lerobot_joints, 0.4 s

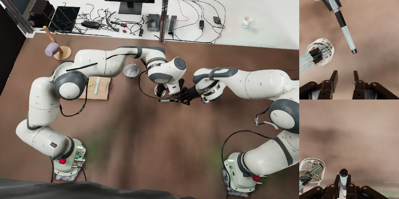R joints 22 12 17 -138 79 149 50, 366 -130 110, -8 64 -77, -99 -12 0, 14. L joints -24 41 -47 -87 39 101 28, 379 2 175, 6 23 -97, -96 29 1, 33. Camera -146 23 1168, 43 3 -90, 8 -100 1
{"right_j1.pos": 22.4, "right_j2.pos": 11.9, "right_j3.pos": 16.5, "right_j4.pos": -138.5, "right_j5.pos": 78.6, "right_j6.pos": 149.0, "right_j7.pos": 49.8, "right_grip.pos": 16, "left_j1.pos": -23.5, "left_j2.pos": 40.9, "left_j3.pos": -47.5, "left_j4.pos": -86.9, "left_j5.pos": 39.1, "left_j6.pos": 101.2, "left_j7.pos": 28.3, "left_grip.pos": 37}

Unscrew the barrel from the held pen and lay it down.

{"right_j1.pos": 24.7, "right_j2.pos": 11.7, "right_j3.pos": 18.4, "right_j4.pos": -136.9, "right_j5.pos": 81.5, "right_j6.pos": 152.5, "right_j7.pos": 53.7, "right_grip.pos": 0, "left_j1.pos": -17.1, "left_j2.pos": 36.6, "left_j3.pos": -50.1, "left_j4.pos": -95.5, "left_j5.pos": 34.0, "left_j6.pos": 110.4, "left_j7.pos": 21.2, "left_grip.pos": 36}
